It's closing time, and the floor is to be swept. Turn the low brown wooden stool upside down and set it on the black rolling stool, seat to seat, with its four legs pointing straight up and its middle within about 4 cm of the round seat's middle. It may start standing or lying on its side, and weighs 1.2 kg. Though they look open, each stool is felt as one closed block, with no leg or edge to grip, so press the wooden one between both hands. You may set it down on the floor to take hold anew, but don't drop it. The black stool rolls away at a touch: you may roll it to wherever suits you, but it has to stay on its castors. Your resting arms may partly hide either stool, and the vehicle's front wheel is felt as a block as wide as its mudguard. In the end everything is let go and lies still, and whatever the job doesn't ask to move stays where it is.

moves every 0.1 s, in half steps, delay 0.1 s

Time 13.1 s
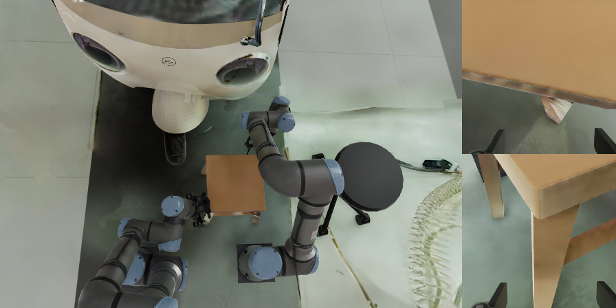C570 R562860369475574438408502540087 L502859306536593509529498404088

R480512475490498501500 L527516516501480482500
R487506485494498500492 L517508511499486488492
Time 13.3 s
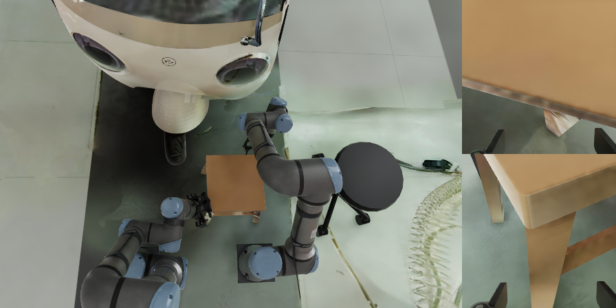C570 R560861367475572436408503539087 L504860307540591511534497406088

R491502491496500500492 L510502507500492492492
R496500494498500500486 L504500506500494496486
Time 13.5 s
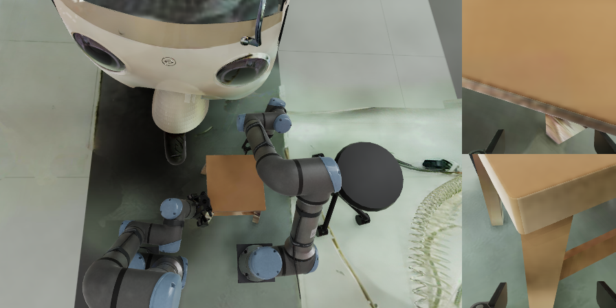C570 R560861366476571434408504538087 L506861308542590512537495407088

R498498496498500500486 L502496504500498498486
R500498498498500500485 L500496504500498500484
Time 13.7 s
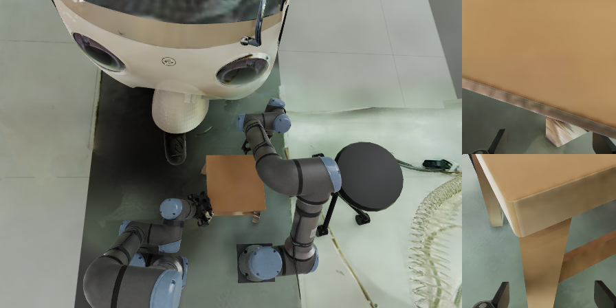C570 R559861366476571434408504538082 L506861308543589513538495408082

R500496498500500500490 L498496504500498500490
R500496500500500500488 L498494504500500500487
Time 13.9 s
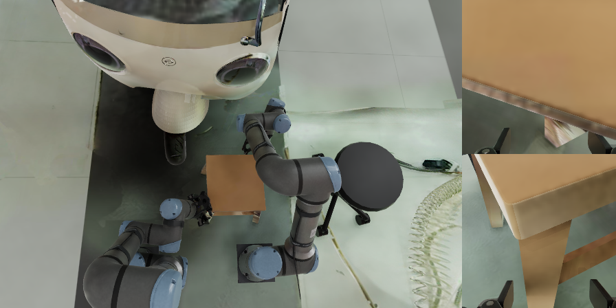C570 R559861366475571434408504538075 L506861308543589513538494408076

R500494500500500500491 L498494504502500500491
R502486500500500500488 L498484504502500500487
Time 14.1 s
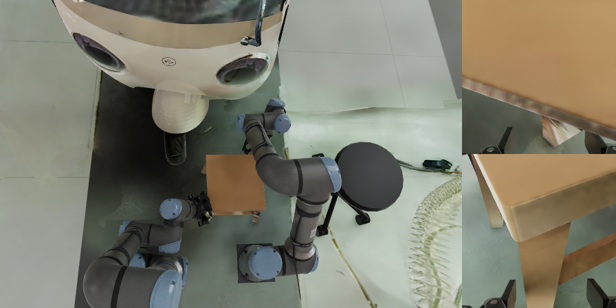C570 R559861366475571434408504538072 L506861308543589512538494408072

R502478498498500500488 L500476504502500500489
R509466487494498500483 L510458493500498500484
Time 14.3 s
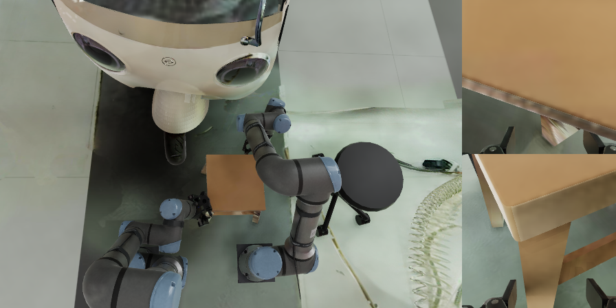C570 R559861366476571434408504538071 L506861308543589512538494408069

R517456477490498503484 L521442483498498498486
R529456458486498505478 L536432468498498498481
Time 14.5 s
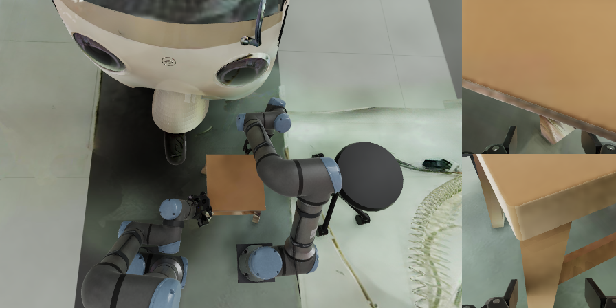C570 R560859365476571434408504538069 L506859307543590512538494408067

R543458445483498509478 L549428455498498496481
R554462435481498511478 L561430444498498496481
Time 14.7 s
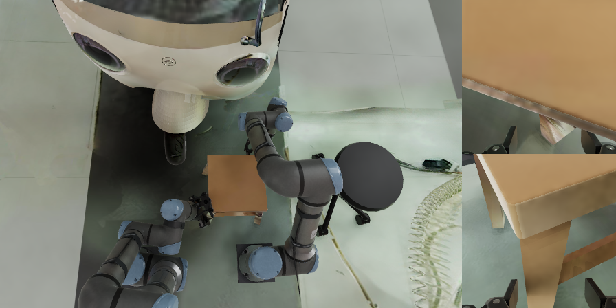C570 R561857364476569432407504538069 L508856305543590511539492408066

R562466428479500511490 L568434440
R568462428481500513490 L575438441504498494490
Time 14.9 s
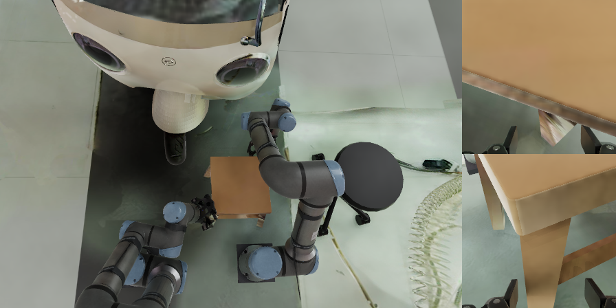C570 R565855360474566429407504537069 L511852301544589510539491408066

R572458429483502513490 L577440443506500494490
R568454440487502513490 L571444456510500493490
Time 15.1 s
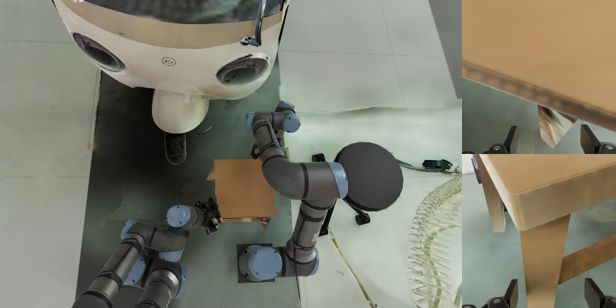C570 R569853356473562427407503537068 L515849297544589510539491409065

R563452450491502513490 L564448468514502493490
R550456463495502510490 L553456481514502493490
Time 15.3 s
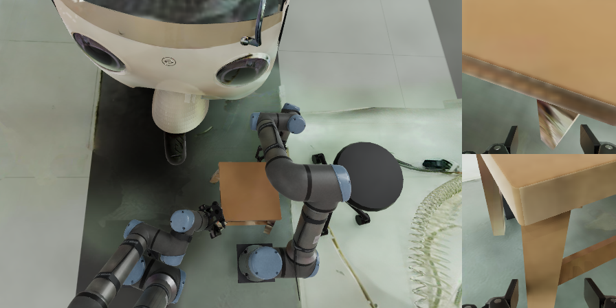C570 R573850352471560425407502537068 L520846293545589511539491408065

R540460473498502508490 L542462491514502495490
R527470482 L528472498512502495490
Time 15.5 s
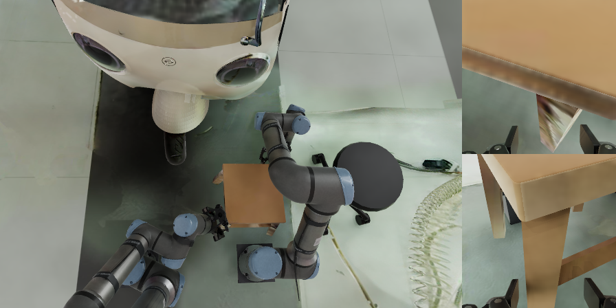C570 R576848350469558425407500538067 L523844291546588513539493408064

R515478487 L518478505508500498490
R507486492 L512484507506500498490
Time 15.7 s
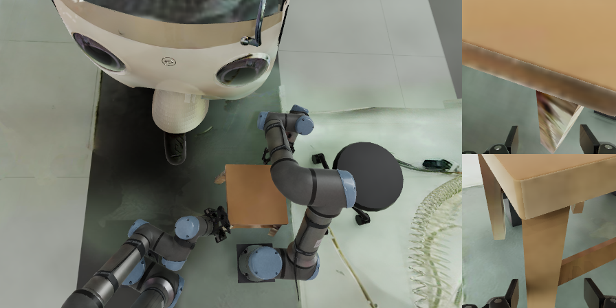C570 R578846349468558425408499538067 L525842291547587514538495408064

R504490494 L508488507
R500494494 L507488510
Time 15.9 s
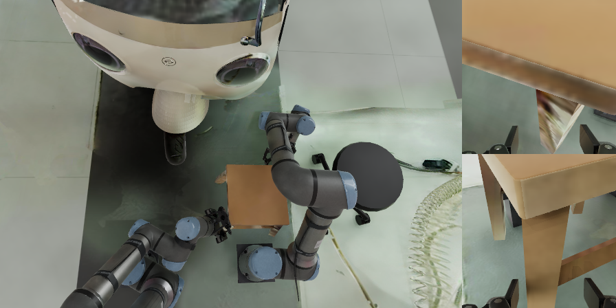C570 R579845349468558425408498538067 L525842291547587515538495408064

R500494494 L505490510
R498494494 L505490510
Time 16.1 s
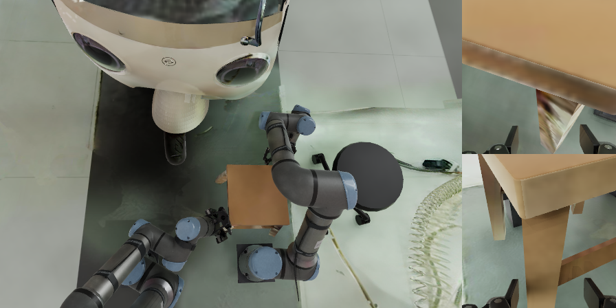C570 R579845349468558425408498538067 L525842290547587515538495408064

R498496494 L505490510
R498496494 L505490510
R498496494 L505490510
R498496496 L505490510
R498496496 L505490510
R498496496 L505490510
R498496496 L503490510
R498496496 L503490510
R506486496 L509484509506500498490
R514476495500502502490 L513478509510502497490
R526454496504504504490 L521468515516504495490
R534436498508506505490 L529460518524506495490
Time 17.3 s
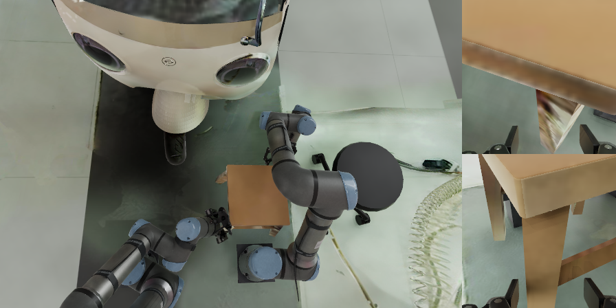C570 R580844349468558425408498538067 L526841290547587516538496408064

R544410503514508507490 L534448530532508492490
R551390507521510509490 L538442538538510492490
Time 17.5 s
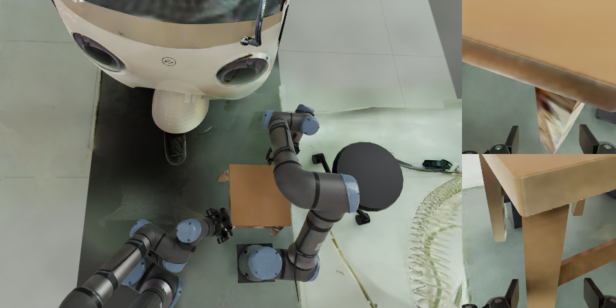C570 R582841349466559427408497539067 L527840291548586518537499407063

R553374513525510509490 L537434548544510491490
R551364517529510510490 L535430556548512491490
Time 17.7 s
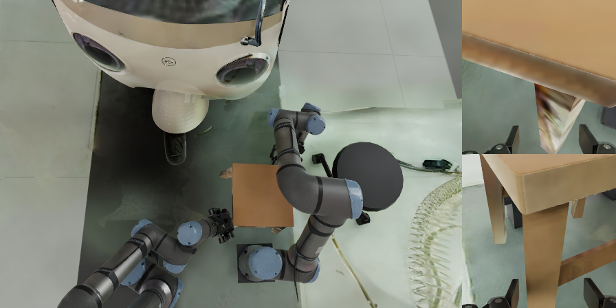C570 R585835349464561430409494541067 L529837293549584523535505406063

R549358519533510508490 L534428564550512493490
R547354521535510508490 L532426568552514493490
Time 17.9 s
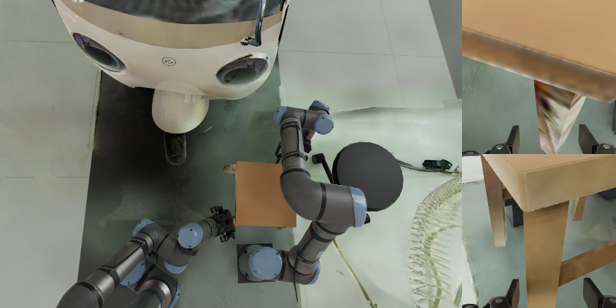C570 R588828350462565434410490542066 L531833295551581529533513407062

R545352521537510508490 L530422572552514495490
R545350519539510510490 L531420576554514495490
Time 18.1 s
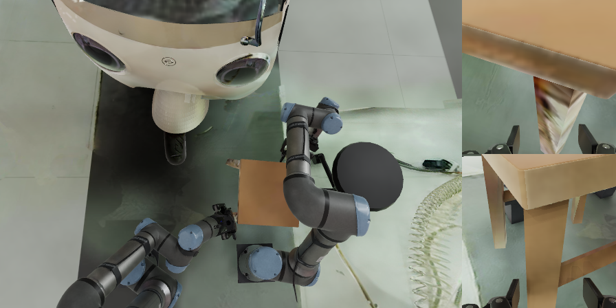C570 R591819352459569440411485543066 L533830299553577536531522407062

R543350519541508510490 L529418578554514495490
R543348517541508510490 L529416578554514495490
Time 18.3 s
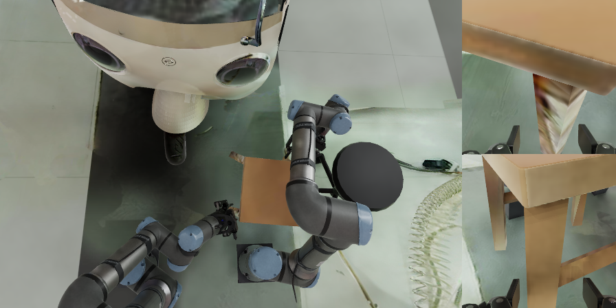C570 R594811353457573447412480544065 L534826303555572542528532409061

R541348514543508509490 L529412580556514497490
R541348512543508507490 L529410580556512497490
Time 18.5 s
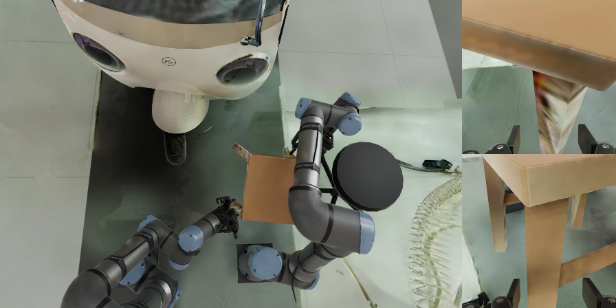C570 R597802355455576454413475543065 L536821308557567548525541412061

R541348510545506507490 L531406582556512497490
R542348505545506507490 L531404582556512499490
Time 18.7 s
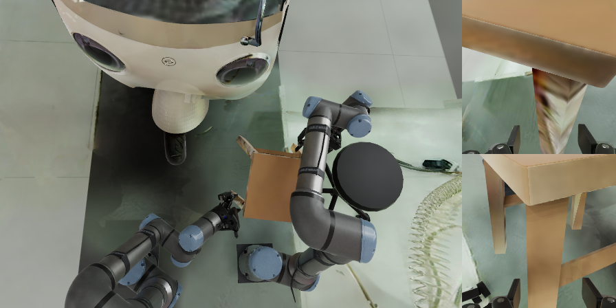C570 R600793356453579462415469542064 L538817312558561553523550417061

R542348501545506509490 L533400580556512499490
R544350497547504509490 L533396578558512498490
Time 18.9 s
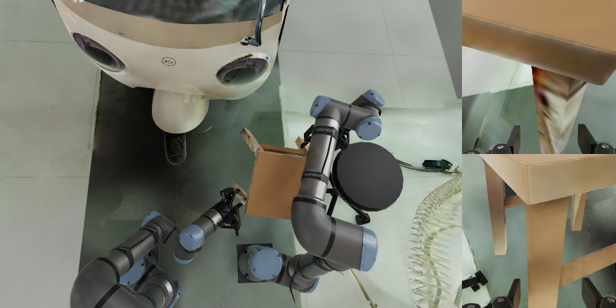C570 R602784356451582470416464540064 L539812317560555558521559422061

R546350493547504509490 L535394576558510500490
R545352489549504509490 L537390574558510500490
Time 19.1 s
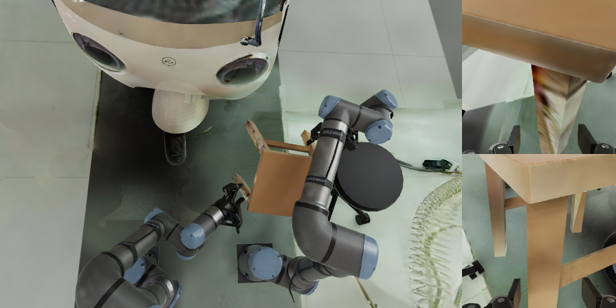C570 R605775357449584478417459537064 L541806321562548562519568429061

R547352485549504509490 L538388572558510500490
R549354481549502507490 L542386570558510500490
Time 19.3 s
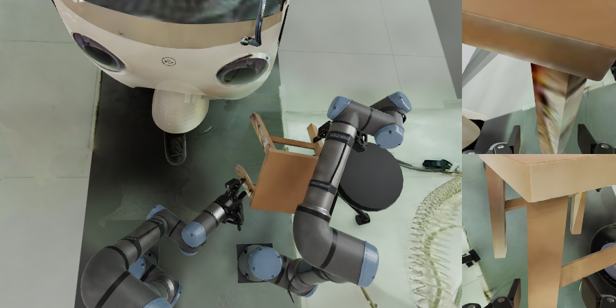C570 R608767356448584487418454534063 L543801326563541566517576437060

R551356477549502507490 L544384567558510500490
R550356473551502507490 L546382565558510500490
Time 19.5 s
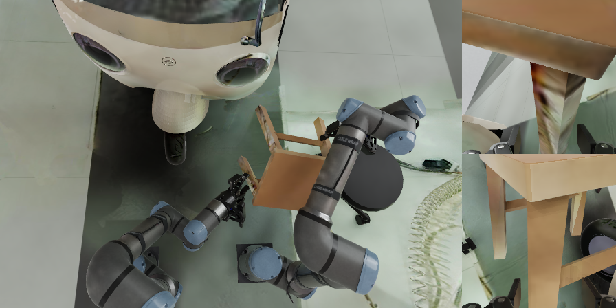C570 R611758356446584496419450529063 L546794330564533569516582446060

R552358471550500505490 L548380563560510500490
R554360467552500505490 L552378563560508500490
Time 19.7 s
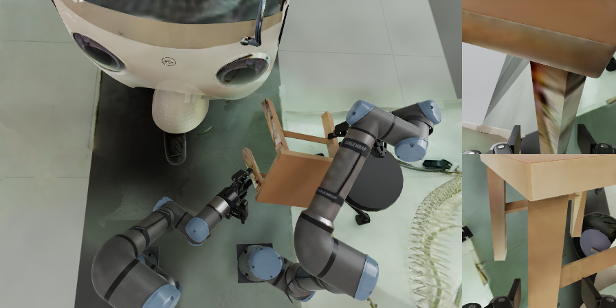C570 R615750354445583505420446524063 L548788334565525571514588455060

R556362465552500503490 L556376561562508500490
R558366462552498503490 L558376559562508498490
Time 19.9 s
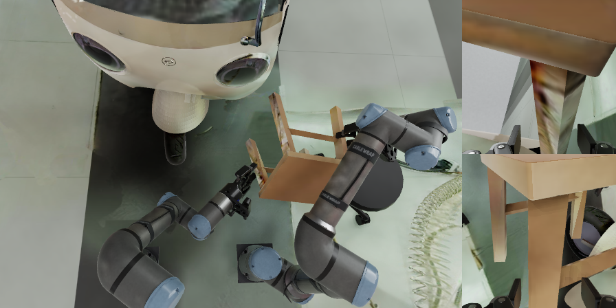C570 R618741353444582514420443518062 L551781337567517573513593466060

R560370460554498501490 L564378556564508498490
R562374458554498501490 L565380552564508498490
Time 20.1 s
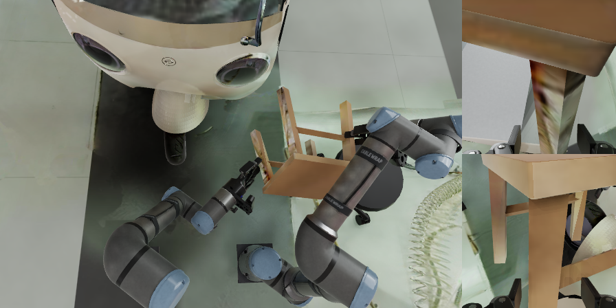C570 R622733351444579523420440512062 L555775341568508573513597478059

R565382456554496499490 L571382550564508498490
R567388454552496499490 L575386547564508496490
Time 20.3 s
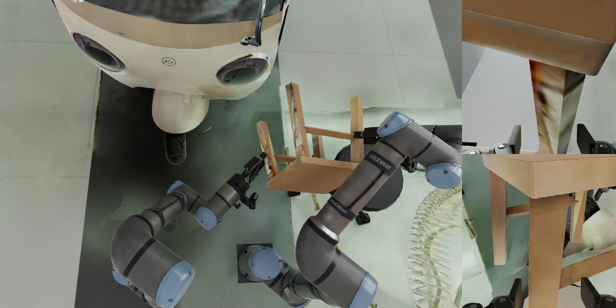C570 R625726348444576532420440504062 L558768345569498573513599490059

R571400454552496497490 L579392545564508496490
R575408453552496497490 L583396545564508496490
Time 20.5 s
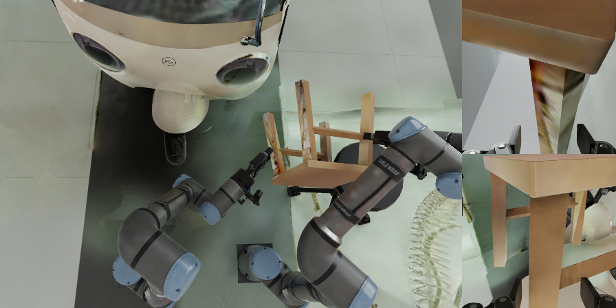C570 R630719345444573539420440497061 L563761348570489571513599503059

R579422451550494495490 L591406541564508496490
R585434451550494495490 L595412538564508496490
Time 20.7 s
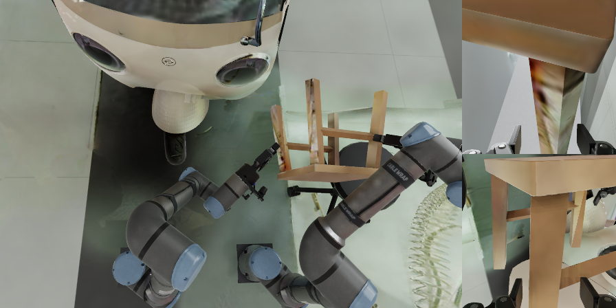C570 R634713343444568547420441490060 L567756351571479568514598515059

R589454450548492493490 L600424534564508498490
R593470450548492493490 L604434532564510498490
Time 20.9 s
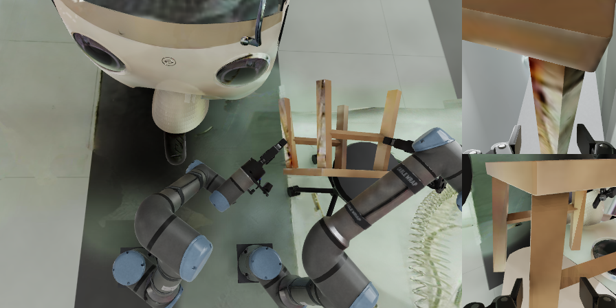C570 R639709340444564553419443483059 L573751354572471563515595527059

R597490452544490493490 L608448527564510500490
R601506452542490493490 L610460521562510502490
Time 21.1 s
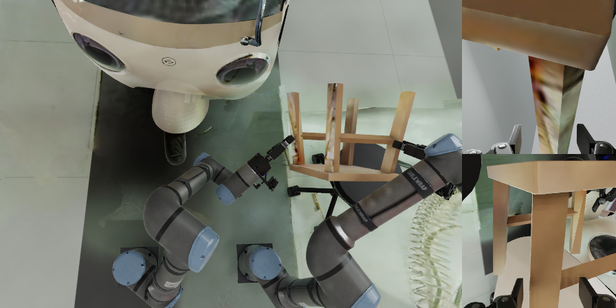C570 R645707337444559558419447476058 L579747356572463558515591539059

R603524452540490492490 L611472515562508504490
R603540454538490492490 L613482511560508504490
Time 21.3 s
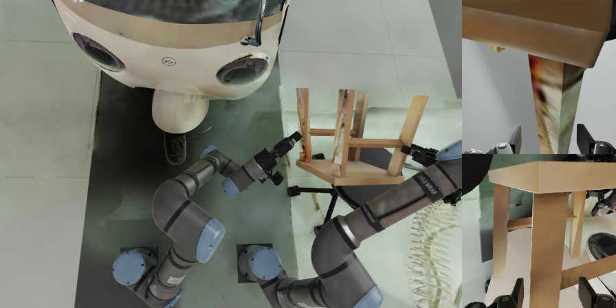C570 R651707334443555562419450469058 L585745358574456551516585550058

R605556453538488492490 L613492507560508506490
R605568453536488492490 L612500503559508508490
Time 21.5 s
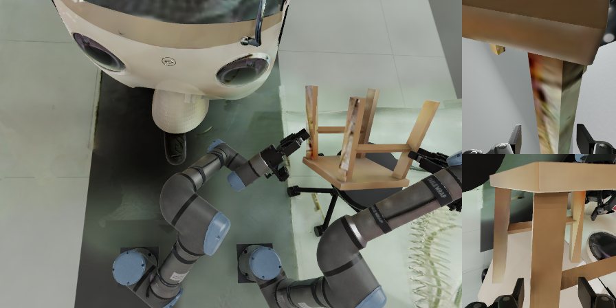C570 R658709331443551565419454464057 L592744360575451545516578560058

R607580453536488492490 L612506499559508510490
R607590455534488492490 L612512493559506510490
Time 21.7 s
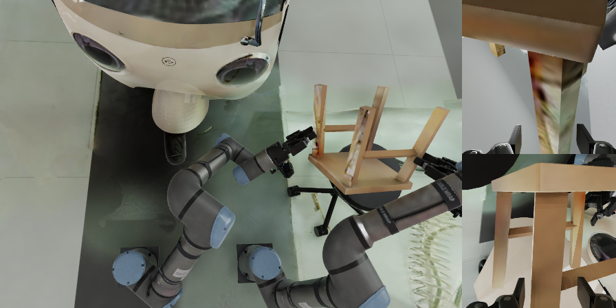C570 R664713328442547567419459459055 L598744361576447538515571569058

R607598455533488490490 L612516489561506512490
R605606455533488490490 L611520485563506512490
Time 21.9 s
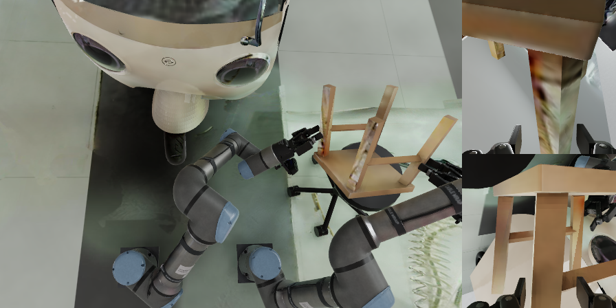C570 R671719326441543569419464454054 L604745361578445530515563577058

R604612458535488488490 L609522481565504514490
R602616458535488486490 L607522477565504514490
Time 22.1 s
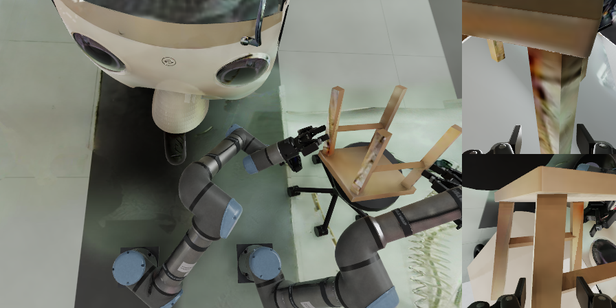C570 R677725323441539570420469449053 L610746361579444523514553584058

R600618460537488486490 L605524476567504514490
R598622462537490484490 L604524472567504514490
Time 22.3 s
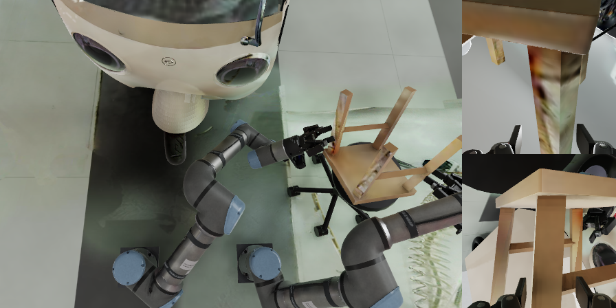C570 R684732320440536572420475445052 L616748361581444515513542590058

R586614467535492484490 L594524470563504512490
R576606471531494486490 L586522471557504513490
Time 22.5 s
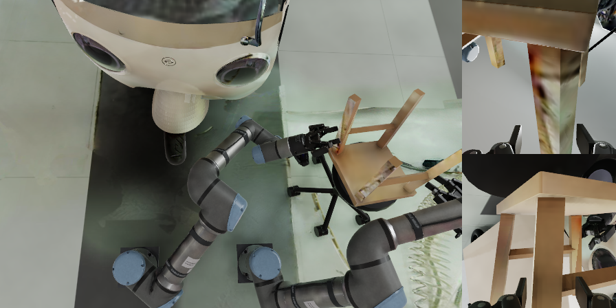C570 R690739318440532573421482442052 L622749360583445507512529595058

R559588478525496488490 L568520472547504509490
R545572483519498491490 L555518475537504508490
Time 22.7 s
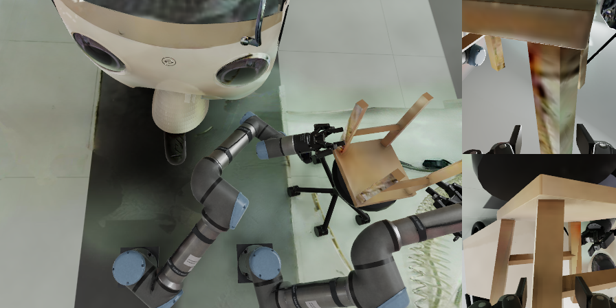C570 R695746316440529574421489440051 L627751359584446500512518598058

R527548490514498493490 L539512478524502505490
R516530495508498498490 L525508480516502503490
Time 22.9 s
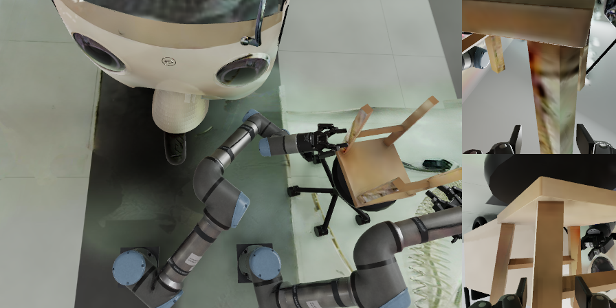C570 R698751315440527575421493439051 L630752359585448495512510599058

R506516498 L517504483508502502490
R500508500 L511500485
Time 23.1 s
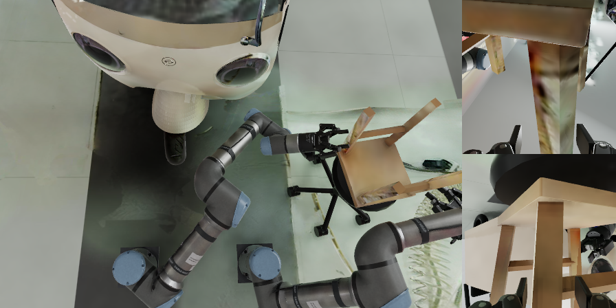C570 R700753315440526576421495439051 L632753358586449493512507599058

L509498487
L507498488
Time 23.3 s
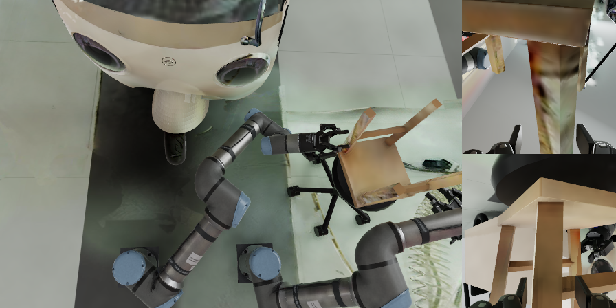C570 R700754314440525576421496439051 L632753358586449493512506599058

R496498502 L507498488
R496498502 L507498488
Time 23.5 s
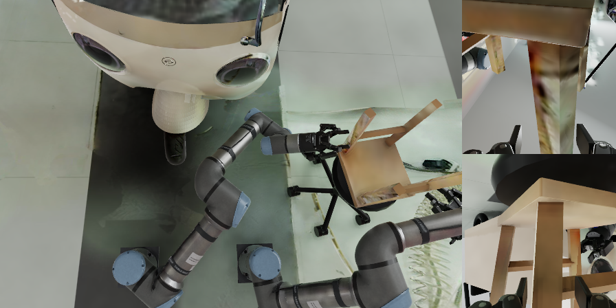C570 R700754314440525576421496439051 L632753358586449493512506599058

R496498502 L507498488
R496498502 L507498488
R496498502 L507498488
R496498500 L507498488
R496498500 L507498488
R494498500 L505498488
R496504502 L507504488
R496508502 L507508488
R498520502 L507520490
R498528504 L509528489
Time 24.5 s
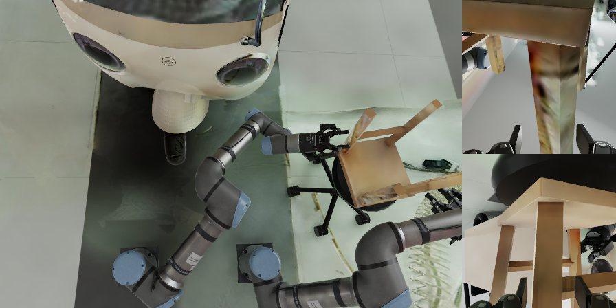C570 R700754314440525576421495439051 L632753358586449493512506599058

R500532504 L509534489
R500532504 L509534491
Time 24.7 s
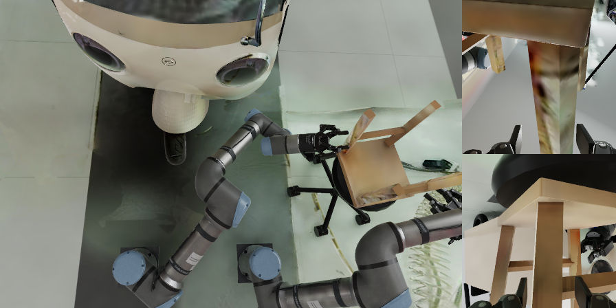C570 R701756314440525576421495439051 L633755358586449493512506599058

R500530504 L509532491
R500528504 L509530491
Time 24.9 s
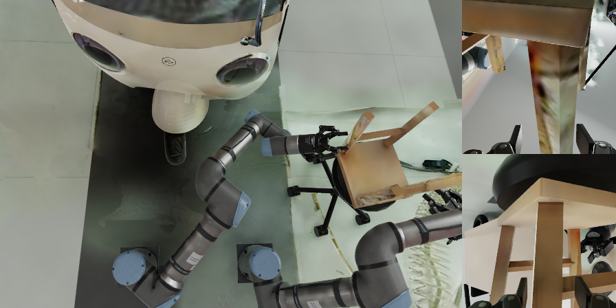C570 R701759314440525576421495439051 L633758358586449493512506599058

R498522504 L509524491
R498518504 L507522492
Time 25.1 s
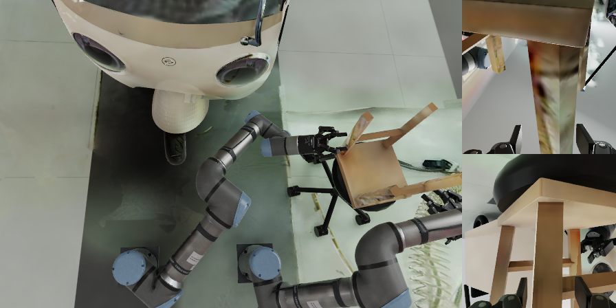C570 R701761314440525576421495439051 L633760358586449493512506599057

R496514504 L507516492
R496512502 L505514492
